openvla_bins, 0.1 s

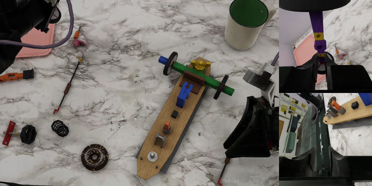R 190 110 576, -96 21 21, 15 -27 95, 32. L -216 -219 670, 32 -65 69, 79 58 18, 14. Camera 697, -5 -41 -91

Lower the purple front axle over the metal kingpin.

128 128 128 128 128 128 97 140 144 120 118 121 149 0
